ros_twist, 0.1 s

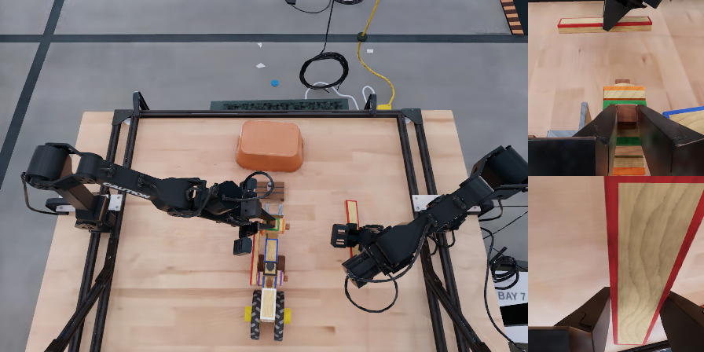R -32 -232 68, 50 20 -84, 1 97 23, 31. L -37 -7 149, -4 -81 -58, -100 6 0, 13. Camera -298 -4 1021, 41 1 -91, 0 -100 -1

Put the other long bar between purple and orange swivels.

right_twist: {linear: {x: -0.070, y: 0.082, z: 0.066}, angular: {x: 1.28, y: -0.06, z: 0.45}}
right_gripper: {position: 0.000}
left_twist: {linear: {x: 0.000, y: 0.000, z: 0.000}, angular: {x: 0.00, y: 0.00, z: 0.00}}
left_gripper: {position: 0.000}
